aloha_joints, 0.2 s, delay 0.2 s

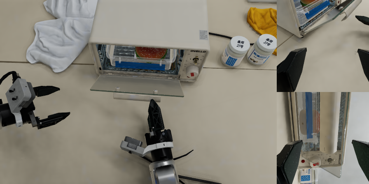R joints -33 -27 66 -14 -56 60 -13, 332 -42 87, 98 20 9, -10 2 100, 68. L joints -35 68 -9 15 -45 18 -62, 331 182 116, 45 -81 -37, -87 -49 2, 70. Camera 92 -13 654, 45 1 -89, 3 -100 0
[-0.609, 1.184, -0.156, 0.255, -0.793, 0.323, -1.089, 0.85, -0.570, -0.467, 1.146, -0.236, -0.978, 1.047, -0.232, 0.83]

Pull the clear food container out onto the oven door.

[-0.609, 1.184, -0.156, 0.255, -0.793, 0.323, -1.089, 0.85, -1.057, -0.680, 1.261, -0.748, -1.199, 1.471, 0.771, 0.85]
